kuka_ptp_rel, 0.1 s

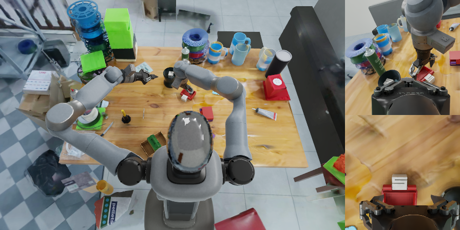R joints -140 -88 86 54 13 9 -64, 638 -17 66, 18 -9 -98, 53 85 2, 103. L joints 122 31 -82 -89 -70 3 36, 611 156 259, 44 -71 -55, -90 -34 -28, 0. Camera -190 39 1229, 48 2 -88, 2 -100 -1

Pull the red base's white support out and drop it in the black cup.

R: PTP_REL {A1 -0.20, A2 0.35, A3 -0.68, A4 0.10, A5 -0.70, A6 -0.34, A7 0.60}
R: GRIP(103.2)
